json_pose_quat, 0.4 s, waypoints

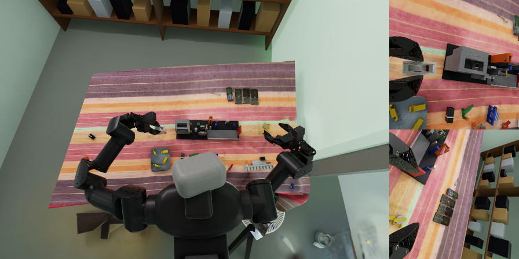R 380 -439 249, 76 32 -56, 38 -93 -1, 92. L 433 222 154, 4 -49 -87, -100 -8 0, 27. Camera 66 0 1286, 30 0 -96, -5 -100 -2
{"right": {"position": [0.380, -0.439, 0.249], "rotation": [0.093, -0.868, -0.167, -0.458], "gripper": 0.092}, "left": {"position": [0.433, 0.222, 0.154], "rotation": [0.173, 0.709, -0.658, 0.186], "gripper": 0.027}}

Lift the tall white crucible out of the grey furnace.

{"left": {"position": [0.432, 0.230, 0.133], "rotation": [0.172, 0.713, -0.655, 0.184], "gripper": 0.001}}
